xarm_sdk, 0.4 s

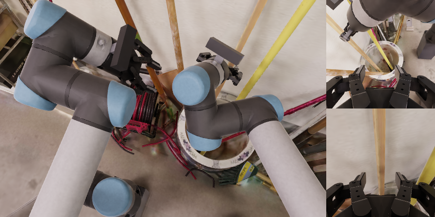R 479 53 699, 75 -23 -63, -30 -95 0, 55. L 315 226 770, 24 -65 -72, -97 -16 -18, 55. Camera 30 89 1305, 36 14 -92, 36 -93 0
right.set_servo_cartesian([478.7, 53.2, 698.6, 180.0, -51.3, -17.3])
right.set_gripper_position(546)
left.set_servo_cartesian([315.0, 226.0, 769.6, -166.3, -42.0, -89.9])
left.set_gripper_position(551)

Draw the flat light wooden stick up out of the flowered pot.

right.set_servo_cartesian([488.5, 50.7, 688.5, 178.8, -52.5, -15.3])
right.set_gripper_position(550)
left.set_servo_cartesian([315.1, 226.0, 769.3, -166.3, -42.0, -89.9])
left.set_gripper_position(550)
